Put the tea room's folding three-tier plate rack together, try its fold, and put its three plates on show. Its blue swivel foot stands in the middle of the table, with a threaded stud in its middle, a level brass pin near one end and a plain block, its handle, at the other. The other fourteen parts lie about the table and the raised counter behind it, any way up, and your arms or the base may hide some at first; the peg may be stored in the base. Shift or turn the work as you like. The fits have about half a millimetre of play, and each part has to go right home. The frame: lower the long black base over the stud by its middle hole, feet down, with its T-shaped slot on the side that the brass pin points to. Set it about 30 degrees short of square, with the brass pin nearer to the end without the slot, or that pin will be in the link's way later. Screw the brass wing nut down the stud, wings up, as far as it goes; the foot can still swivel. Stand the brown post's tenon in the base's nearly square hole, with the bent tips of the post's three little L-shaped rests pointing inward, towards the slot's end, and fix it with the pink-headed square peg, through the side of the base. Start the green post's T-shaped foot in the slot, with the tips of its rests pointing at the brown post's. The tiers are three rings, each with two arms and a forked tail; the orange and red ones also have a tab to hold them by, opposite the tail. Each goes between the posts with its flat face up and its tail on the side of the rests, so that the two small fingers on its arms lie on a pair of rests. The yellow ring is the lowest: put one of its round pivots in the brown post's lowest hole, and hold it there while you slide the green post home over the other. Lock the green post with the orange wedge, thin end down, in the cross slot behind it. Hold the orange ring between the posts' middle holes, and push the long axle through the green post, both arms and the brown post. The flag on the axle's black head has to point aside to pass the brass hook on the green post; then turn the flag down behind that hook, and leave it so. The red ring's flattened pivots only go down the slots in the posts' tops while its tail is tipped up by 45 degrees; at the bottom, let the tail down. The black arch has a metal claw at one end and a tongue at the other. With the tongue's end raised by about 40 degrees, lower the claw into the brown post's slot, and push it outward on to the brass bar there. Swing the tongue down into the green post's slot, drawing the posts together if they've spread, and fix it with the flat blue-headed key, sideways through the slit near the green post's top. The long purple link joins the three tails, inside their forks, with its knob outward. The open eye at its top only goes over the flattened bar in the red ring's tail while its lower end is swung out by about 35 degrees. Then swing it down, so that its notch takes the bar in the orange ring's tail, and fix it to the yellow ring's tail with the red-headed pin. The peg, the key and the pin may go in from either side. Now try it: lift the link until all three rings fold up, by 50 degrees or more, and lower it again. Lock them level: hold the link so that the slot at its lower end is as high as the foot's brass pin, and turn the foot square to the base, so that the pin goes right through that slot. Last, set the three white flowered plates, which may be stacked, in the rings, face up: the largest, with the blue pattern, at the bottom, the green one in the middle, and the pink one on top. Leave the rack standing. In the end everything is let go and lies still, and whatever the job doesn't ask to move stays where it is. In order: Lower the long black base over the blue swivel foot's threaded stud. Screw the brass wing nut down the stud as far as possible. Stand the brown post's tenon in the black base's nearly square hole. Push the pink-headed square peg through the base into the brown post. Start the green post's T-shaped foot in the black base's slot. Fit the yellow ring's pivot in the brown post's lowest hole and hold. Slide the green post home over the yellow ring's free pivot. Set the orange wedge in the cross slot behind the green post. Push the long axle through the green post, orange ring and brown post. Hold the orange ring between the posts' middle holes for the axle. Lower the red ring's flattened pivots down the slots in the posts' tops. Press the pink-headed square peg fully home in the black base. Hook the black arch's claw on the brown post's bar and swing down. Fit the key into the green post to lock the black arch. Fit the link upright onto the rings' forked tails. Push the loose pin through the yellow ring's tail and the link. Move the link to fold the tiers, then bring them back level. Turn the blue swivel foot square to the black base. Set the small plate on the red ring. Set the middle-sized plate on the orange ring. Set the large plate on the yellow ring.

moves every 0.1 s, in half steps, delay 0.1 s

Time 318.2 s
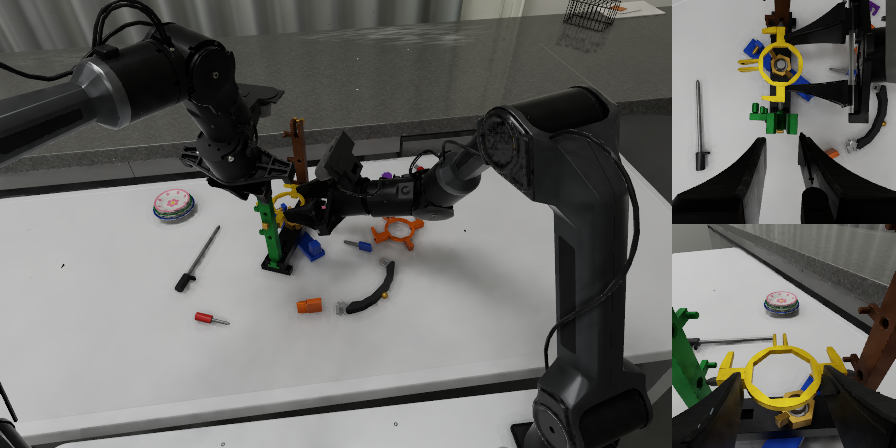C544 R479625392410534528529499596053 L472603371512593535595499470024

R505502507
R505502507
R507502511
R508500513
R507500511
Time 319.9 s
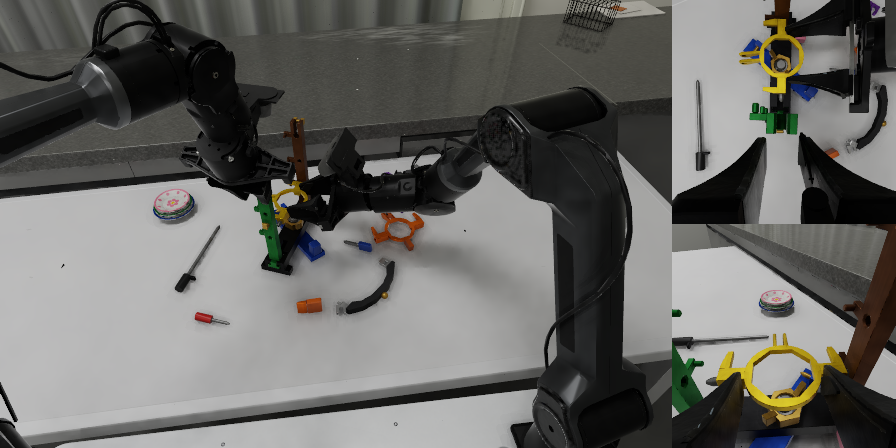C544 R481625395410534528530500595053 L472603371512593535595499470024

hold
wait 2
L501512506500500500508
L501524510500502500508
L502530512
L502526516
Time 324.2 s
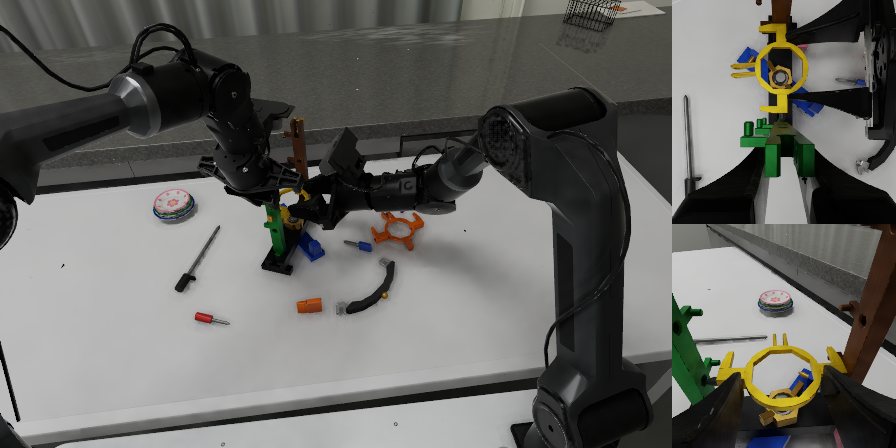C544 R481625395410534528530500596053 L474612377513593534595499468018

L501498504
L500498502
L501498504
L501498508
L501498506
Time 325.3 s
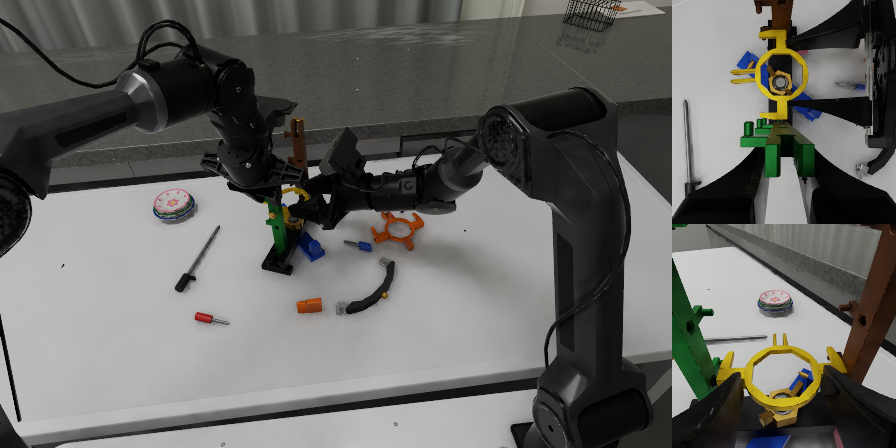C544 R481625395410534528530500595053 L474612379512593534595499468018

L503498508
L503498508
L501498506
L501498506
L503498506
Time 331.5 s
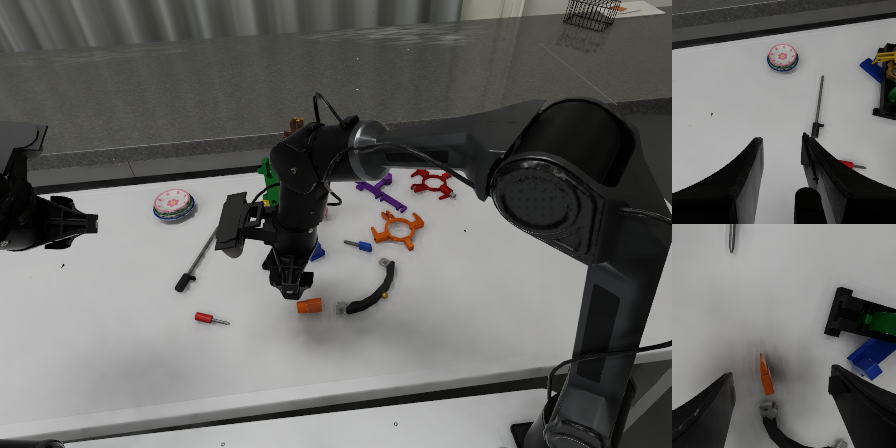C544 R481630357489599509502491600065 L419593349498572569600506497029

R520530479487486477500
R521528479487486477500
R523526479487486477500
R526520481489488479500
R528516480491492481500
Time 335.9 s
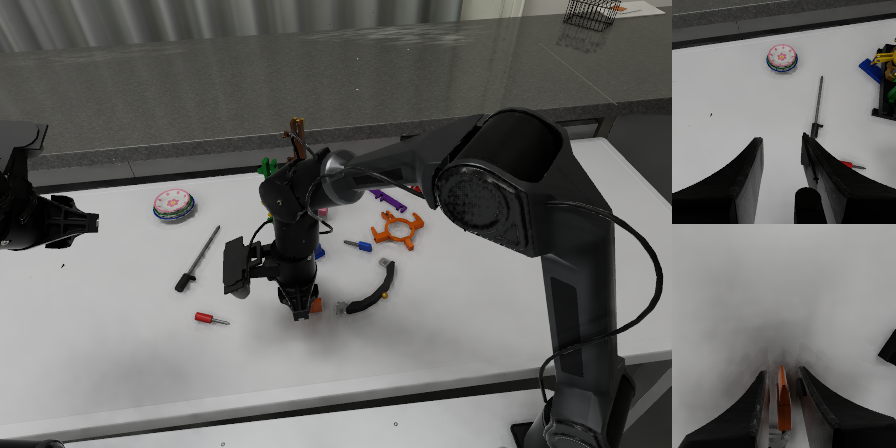C544 R483645354500600500484500599018 L420593349498572569600506497029

hold
hold
R500500500500500500483
R500500500502500500483
hold
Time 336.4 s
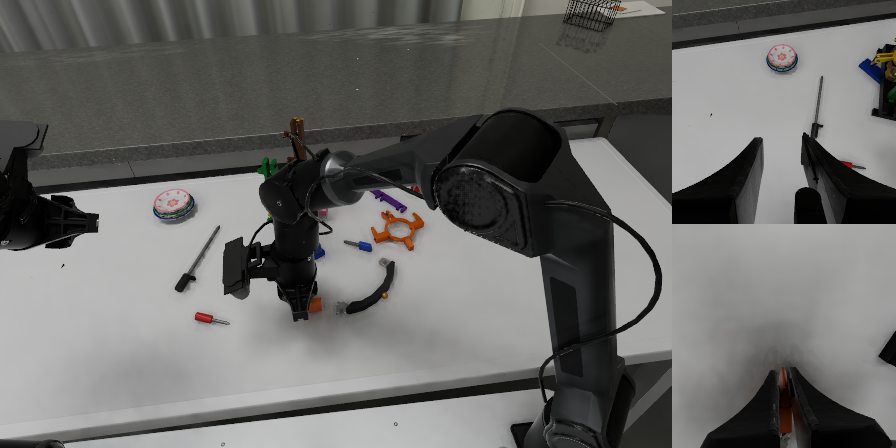C544 R483645354500600500485500599005 L420593349498572569600506497029

hold
hold
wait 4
R502476498 L500500500500500500510
R502454498498500498497 L500500500500500500510
R507430495501494496497 L500500500500500500505
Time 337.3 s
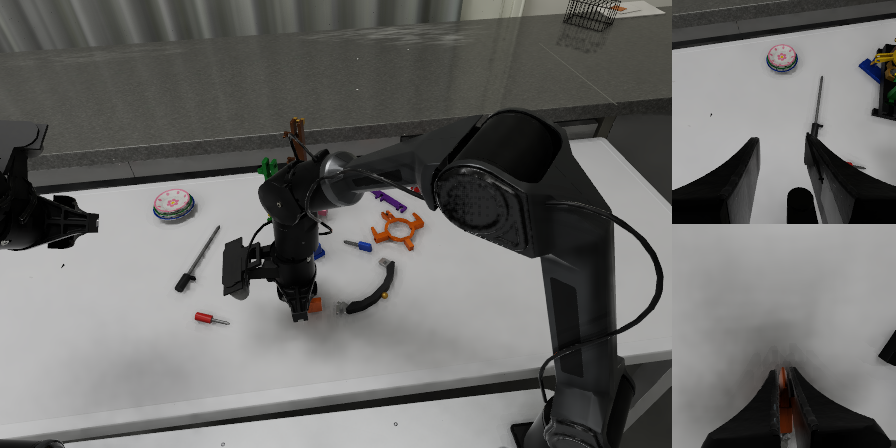C544 R483644353500600501485499599005 L420593349498572569600506497038

R510408497507490495497
R518416498515478492496
R524434499523470487496
R528450500526464484496
R531458502528462482496
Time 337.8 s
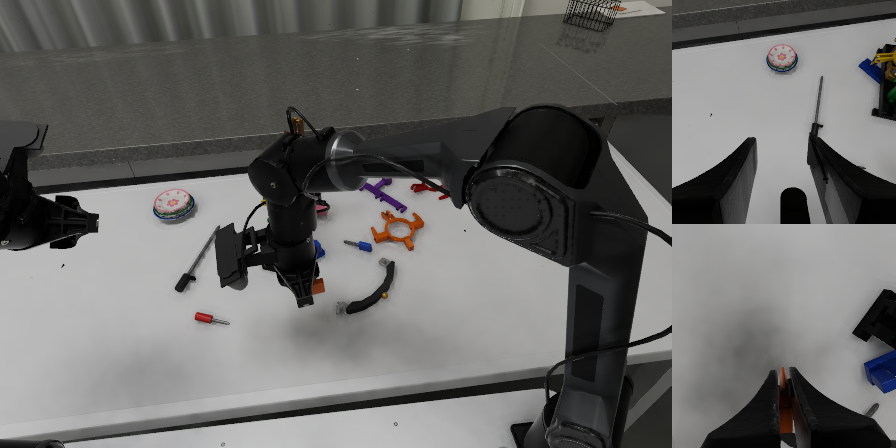C544 R485632352504599509473492596005 L420593349498572569600506497038

R533464504528462482496
R531464506528462482496
R527464509528462482496
R526462511530462482496
R524460515532462482496
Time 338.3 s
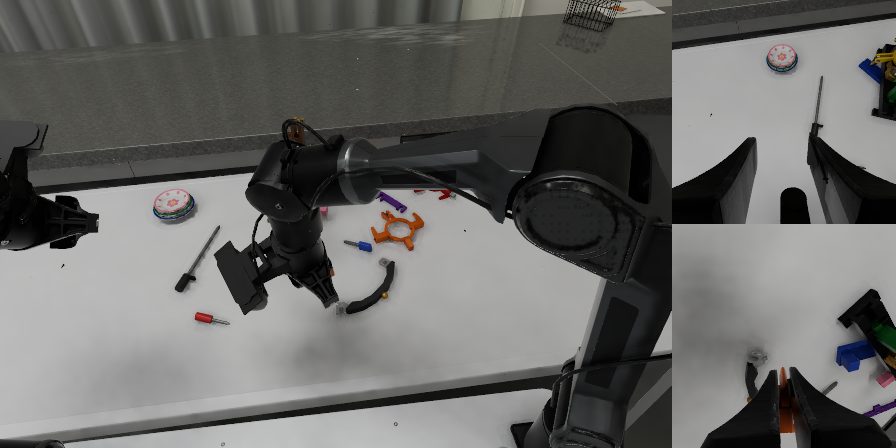C544 R489626352508595529447480583005 L420593349498572569600506497038

R523458519532462484496
R521456523532462484496
R521454525534460483496
R518452528534460483496
R516452530536460483496
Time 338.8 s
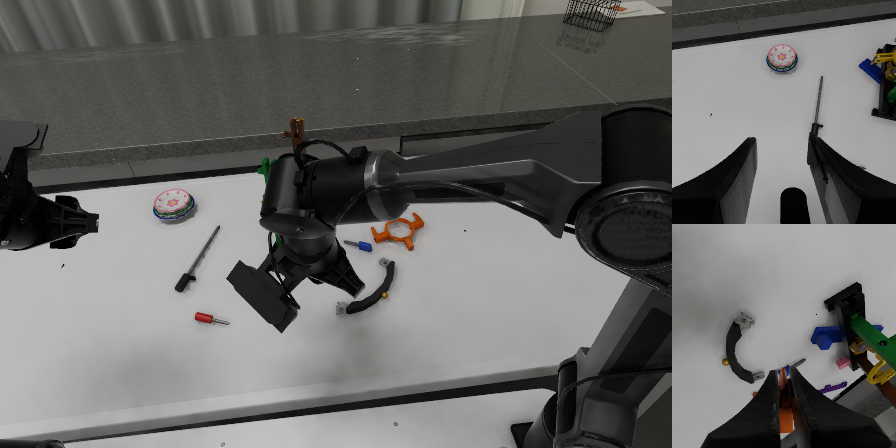C544 R494619353506587549424472559005 L420593349498572569600506497038

R516450530536460485496
R516450530536460485496
R514452528534462485496 L531496504499512492500
R512454527534464483497 L560492508498524486500
R507460525530472486497 L566492510498528486500
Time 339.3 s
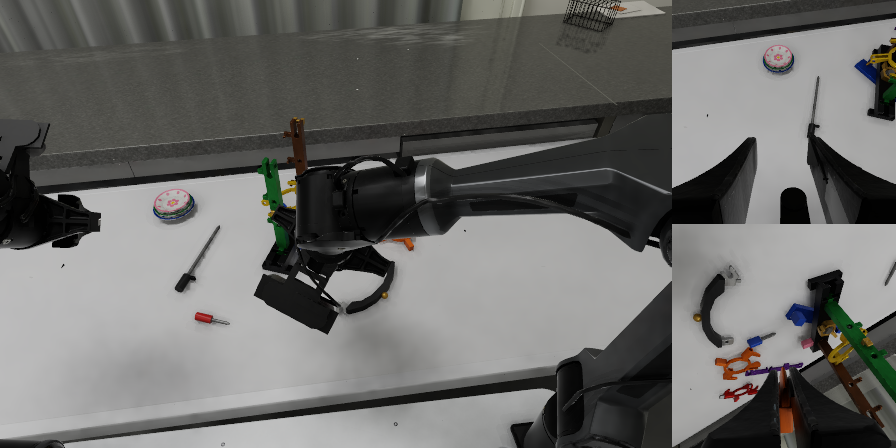C544 R497612355498577564411469534005 L422593350502572569600503494038

R507460523530472486497 L573490507500532486500
R507458523530470486497 L579486506500534484500
R505462524528474486497 L571486503500530486500
R505460522530472484497 L575484502500530486500
R505458522532472484497 L583482499500532484500
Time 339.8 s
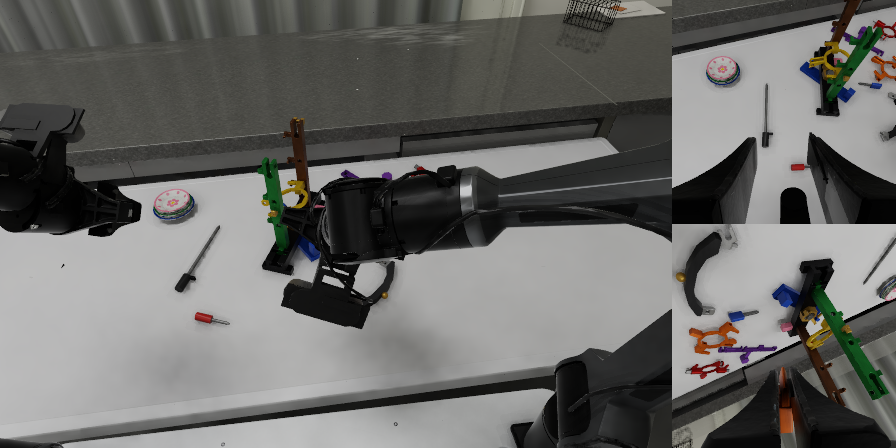C544 R499607356489568572405470513005 L437591352524571566596493473038

R505462520530474484497 L574482498500528484500
R505462520530474484497 L576480496500530482500
R504460518532472482497 L582476493502534482500
R502462518530474484497 L576478492502530484500
R502462516532474484497 L580474492502532482500
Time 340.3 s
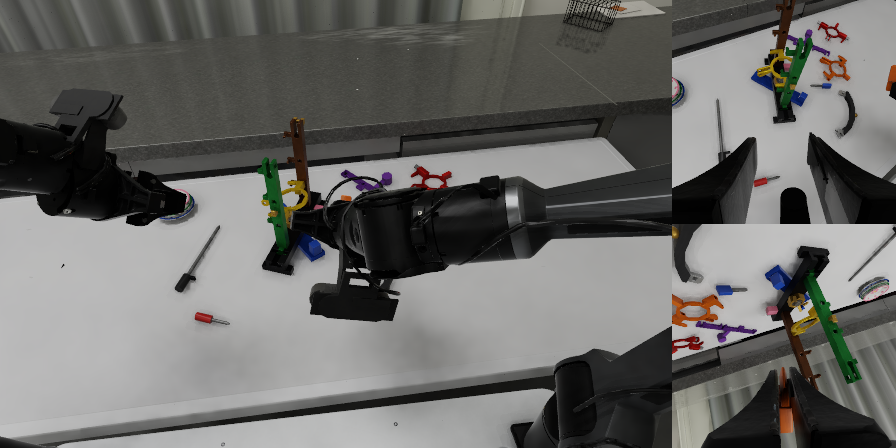C544 R501602356478558578403477491005 L453588352545568558586484451038

R502462514534472481497 L586472491499532478500
R500466514532474482497 L577472490499530480500
R500464512534474481497 L581472487499532478500
R502464512536472481497 L587468485501534478500
R501466510532476482497 L579470486501532478500
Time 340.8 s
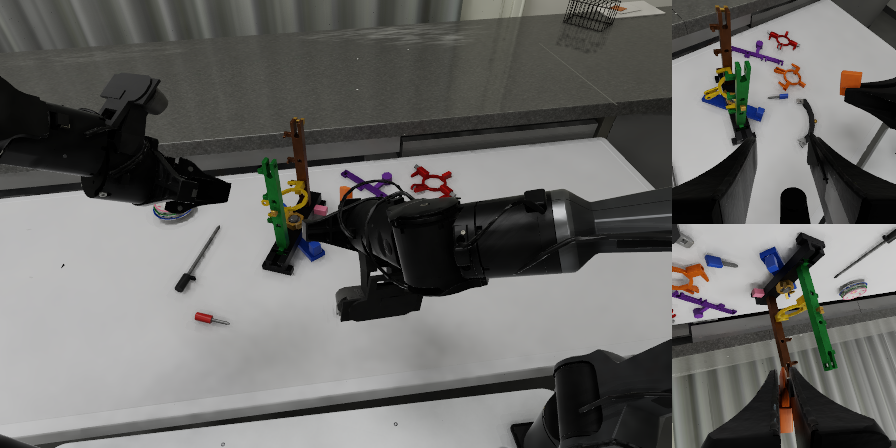C544 R502598356467549581406485471005 L468584353563562547572477435038

R499468508534476480497 L583466483501532476500
R499468508534476480497 L585466483501532476500
R499470508534478480497 L582464481501532476500
R499472508532480482497 L573472485499524478500
R497474508528484484497 L562480484500518482500
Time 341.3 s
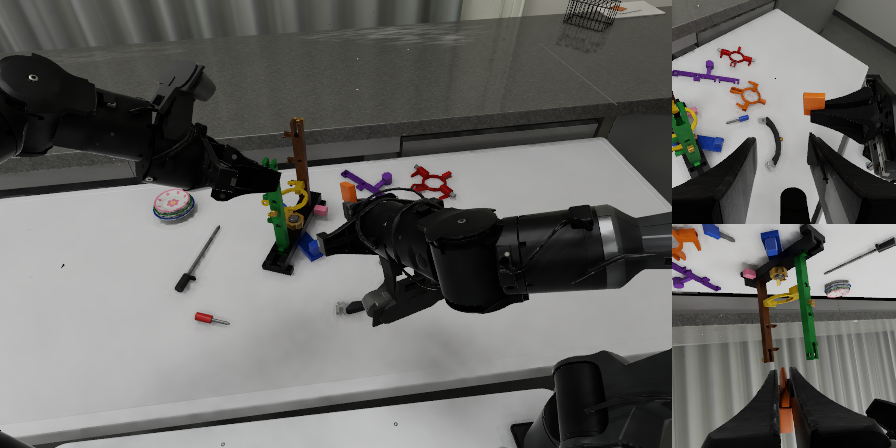C544 R503596354458542581410495456005 L481582354575556536558472423038

R497476508526488484497 L553482485498512484500
R495478511523490487497 L543480488500508486500
R495480511521492487497 L535478489500506486500
R496480513521494487497 L531476488500506486500
R496480513521496487497 L529474488500506486500
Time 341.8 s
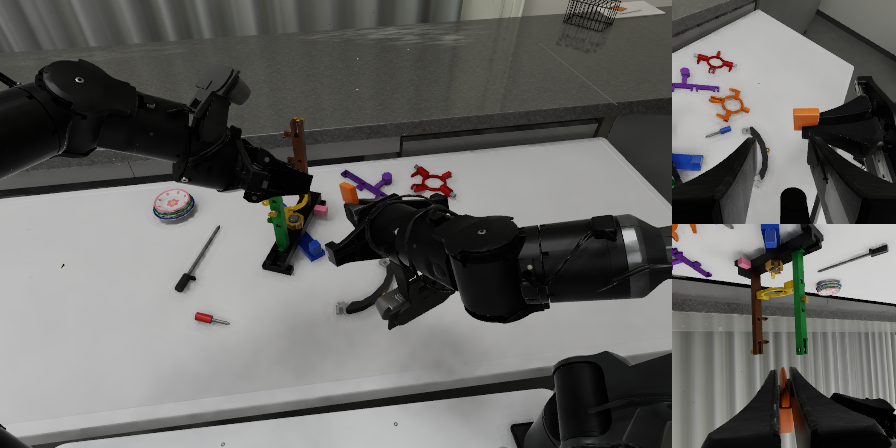C544 R504595353453538580414501449005 L489584355579553531552470420038

R496480515521496487497 L526474486500506486500
R496480513521496489497 L526472486500506486500
R498480514519496489497 L524472485498504486500
R496480515517496490497 L518470484498504488500
R494480515517498490497 L512470482498504488500
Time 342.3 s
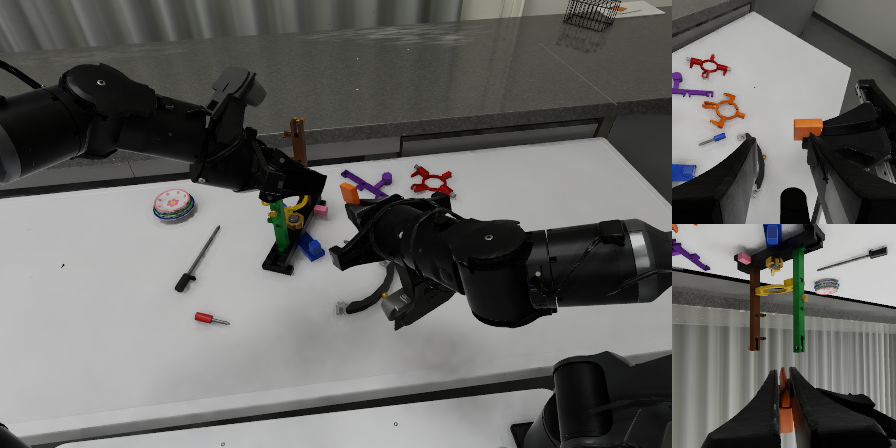C544 R504594352450536579416505445005 L493585356580552530550469419038

R496482517515500490497 L510468481498504488500
R496484517515502490497 L507470479498504488500
R498486516513502492497 L507468479498504488500
R498488514509504495497 L507468479498504488500
R499492508506502497497 L506472481501504490500
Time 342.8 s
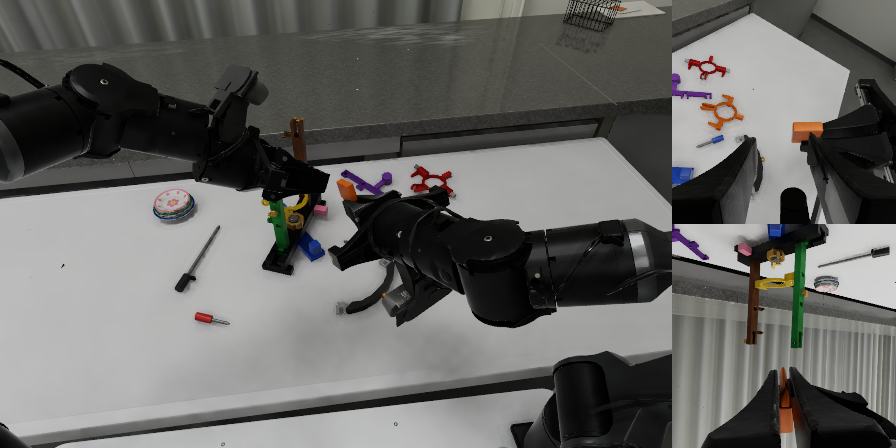C544 R503593353450533580417510444005 L494584356581551530550468419038

R501494506 L504480483501504494500
R501498504 L502490488
L501498492
L499502496
L500502498
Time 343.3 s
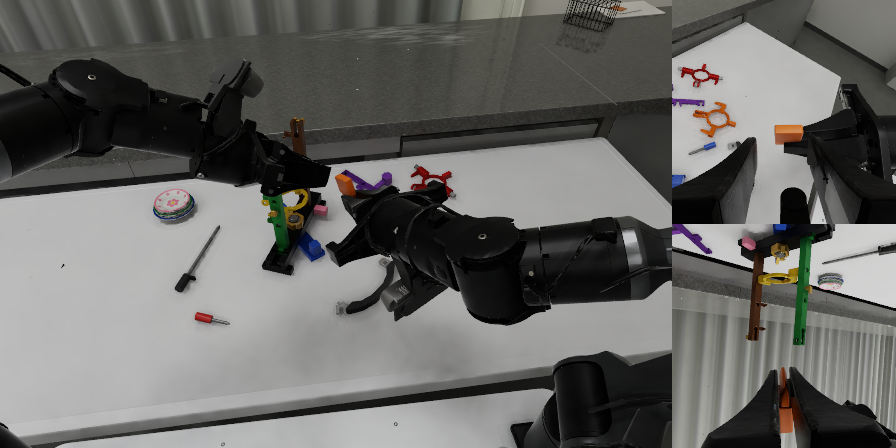C544 R503592354451532581417512445005 L494581354583548529548467419038

hold
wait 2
L510506497500496502500
L520508495503494506500
L523514503505494505500
L518516514504494503500
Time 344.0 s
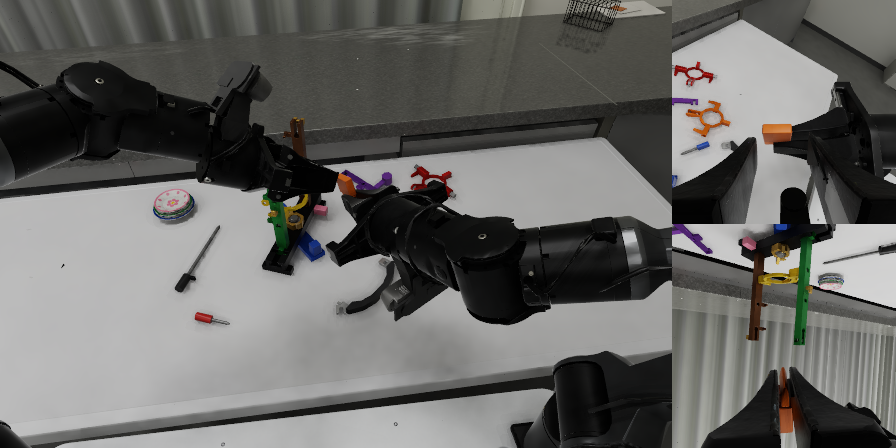C544 R503592354451532581417512445005 L497582352583549528547467418038

L514516518502494502500
L513520521502494502500
L511516519502494502500
L511514519
L510514517
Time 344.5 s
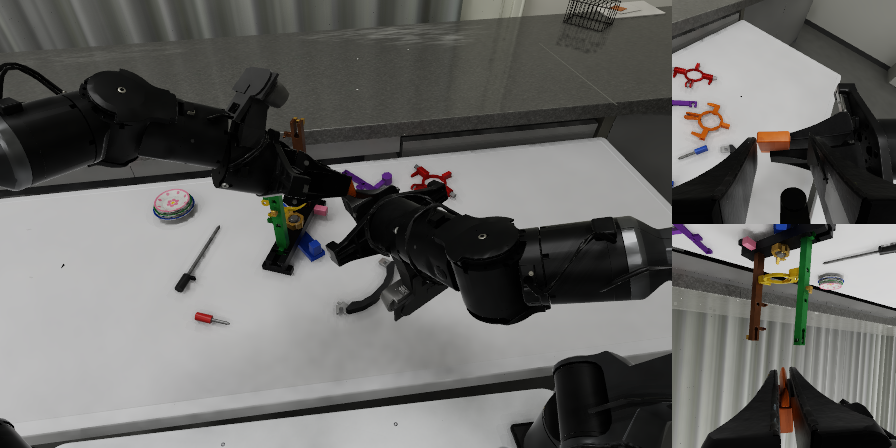C544 R503592354451532581417512445005 L500583353582549530548468418038

L512514519
L508512517
L504506516
L502506512
R498500496 L502506512
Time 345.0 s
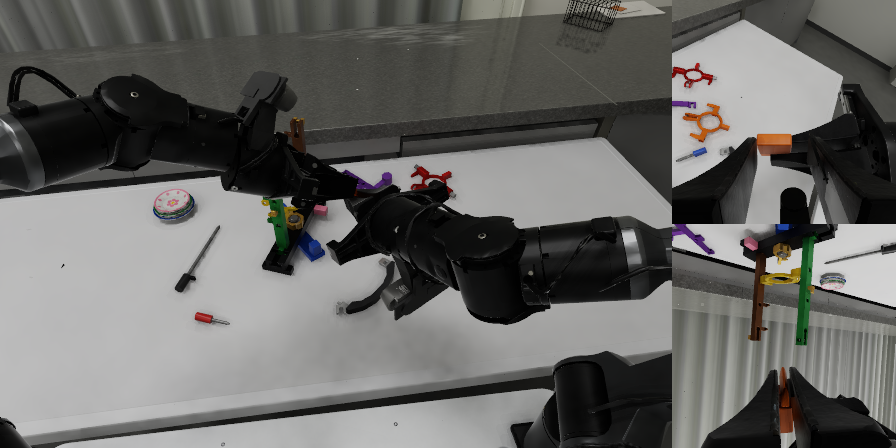C544 R503592355452532581417512446005 L502585353582549530549468419038

L502506512
L502506512
L500506512
L499504508
L499498504
L498494502
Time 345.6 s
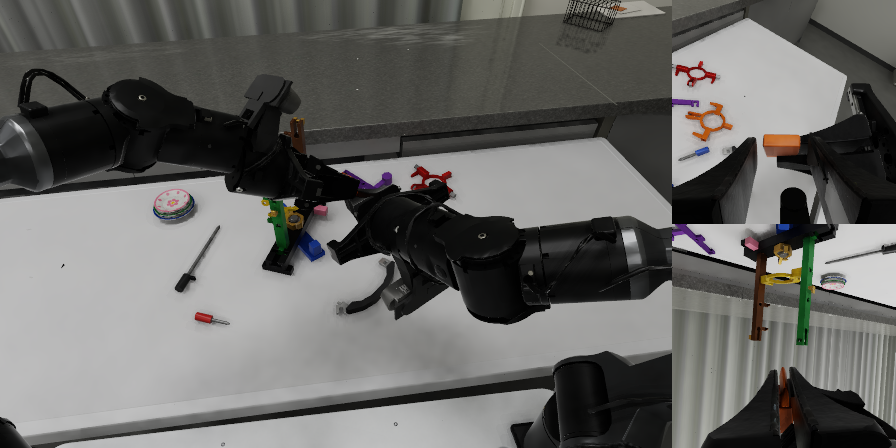C544 R504592355452532582417512446005 L502586355581549531550469419038

L498494500
L498496500
L498496500
L500496500
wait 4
L500498498500500500461
L500498498500500500461
L500498498500500500475
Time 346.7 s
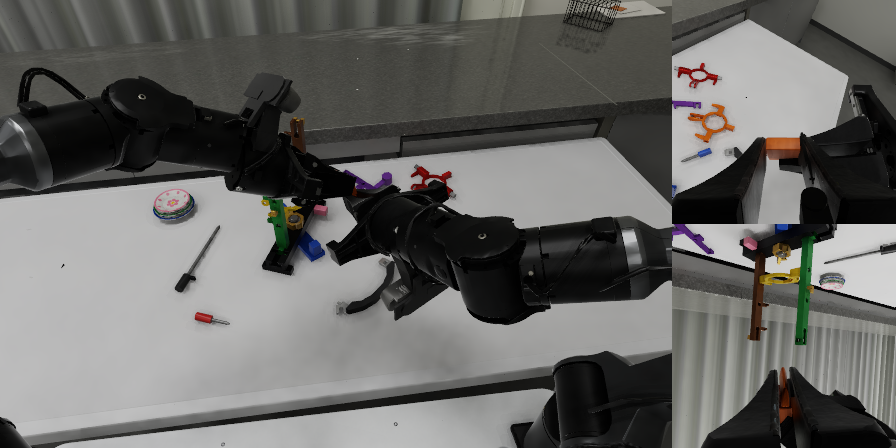C544 R503592354452532581417512446005 L502586355581549532550470419025

L500498498500500500475
L500498498500500500475
hold
hold
hold
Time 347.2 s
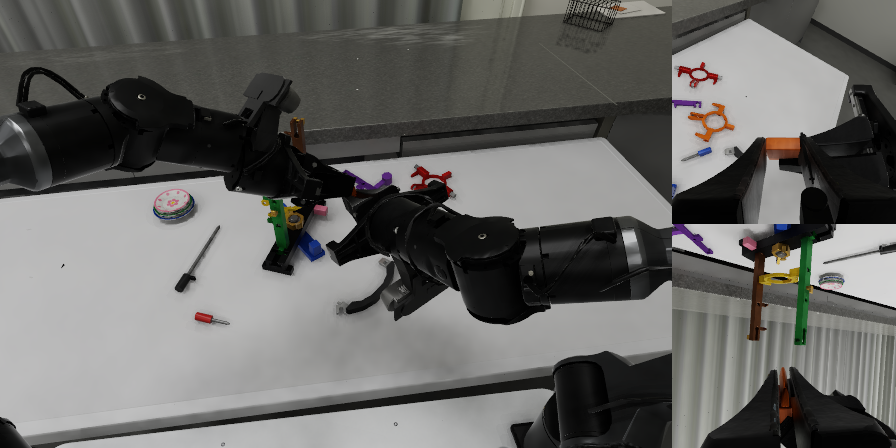C544 R503592354451532581417512446005 L502586355581550532551470419025

hold
R502500502500502500514
R502500502500502500512
R500500500500502500507
hold
L500504502
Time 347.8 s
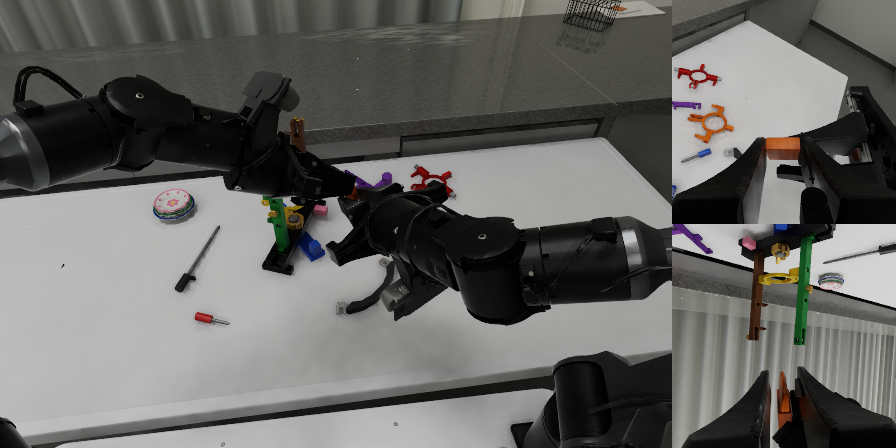C544 R503592354451532581417512445016 L502585355581549532550470419025

L500504502
hold
hold
R507494489
R513486478
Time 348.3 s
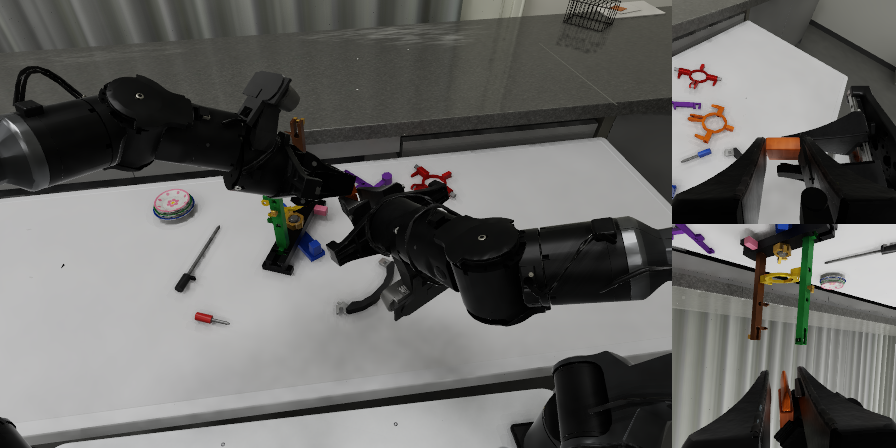C544 R503592354452532582417512446016 L502585355581549532550470419025

R524490465498500500500 L488530500493490505490
R533492457494500503500 L473558495487482512490
R530498464494500503500 L471564494485480512490
R516530482484496504500 L465566492485476512490
R501558496476492505500 L459568491490472513490
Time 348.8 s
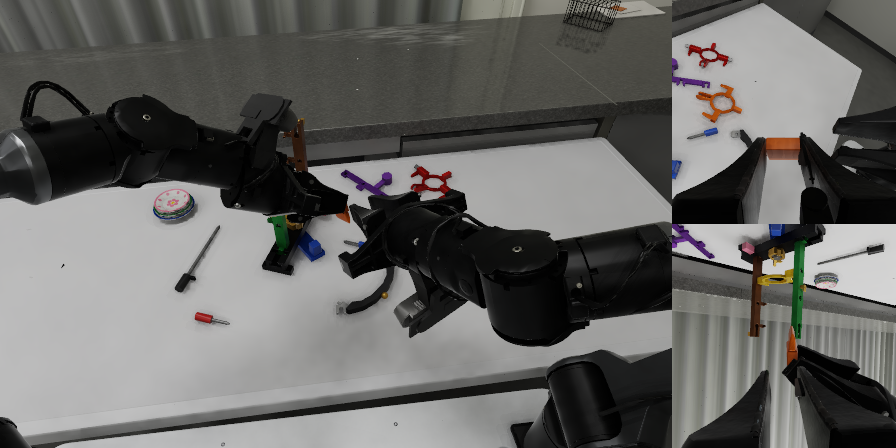C544 R507591347451534580416508446016 L498594354575556535559467426025

R492564501475488507500 L459562493491472511490
R485558506477488507500 L457564494495472511490
R480552515479488509500 L453566494497470508490
R480548517481490507500 L453566494499470508490
R479548525480488505500 L452566490504470501490
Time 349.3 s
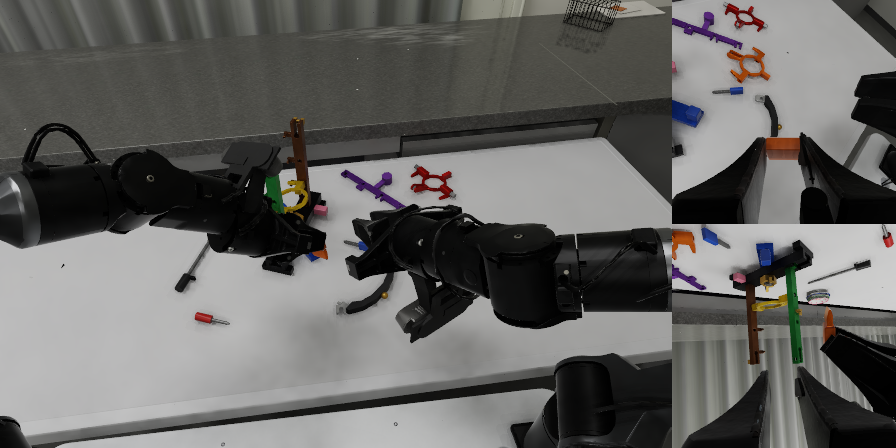C544 R507600351447542574417495444016 L490608350563564544574467442025

R478548531480488505500 L454566486510470497490
R482540529484488504500 L460556489513474494490
R483540537483486506500 L468544516519474491490
R484538550481486511500 L473532540527474490490
R482524535485488512500 L485518538526484495490
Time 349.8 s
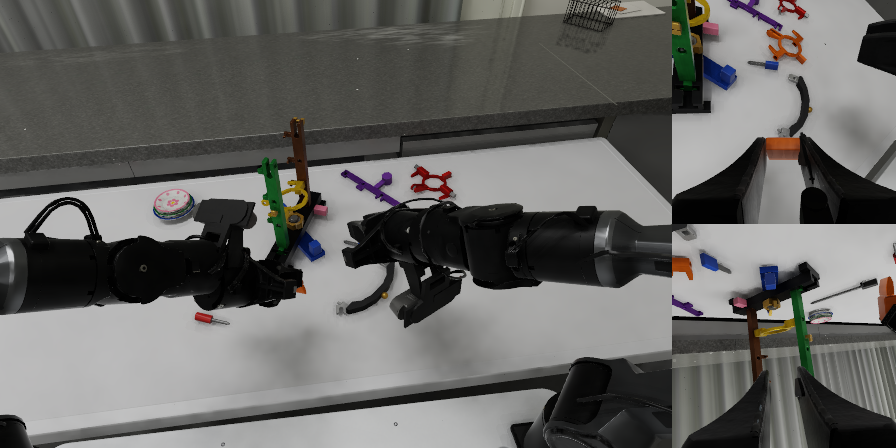C544 R506609360446550568419492442016 L483619348555561557583467455025

R470512534486484518500 L487510554523490507490
R463506543485480524500 L485502573520488518490
R460506550483478526500 L483500587521486521490
R454502550486476532500 L476500598521484525490
R450496551489474538500 L471504601518484530490
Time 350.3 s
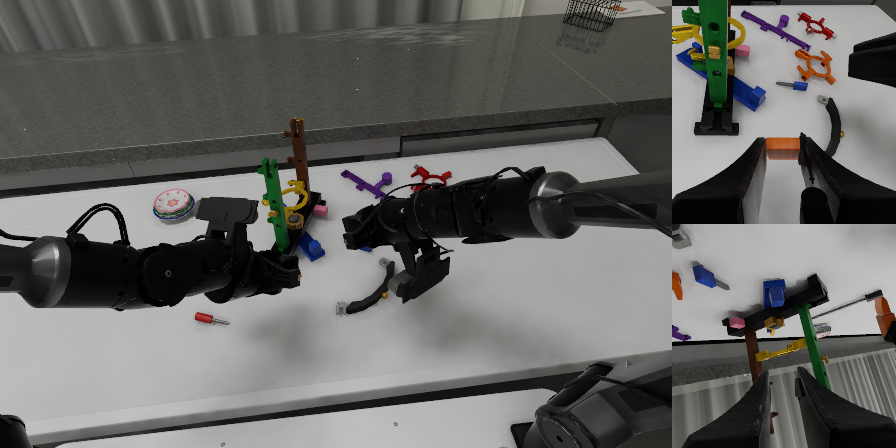C544 R503618372437555555427482434016 L480623360544559568589477462025

R452486549491478539500 L469506591516486530490
R456476548494480545500 L468512583512488531490
R460466546496482547500 L469518571510490529490
R463462541498484545500 L470518560510492527490
R468452532499488542500 L472512548509494523490
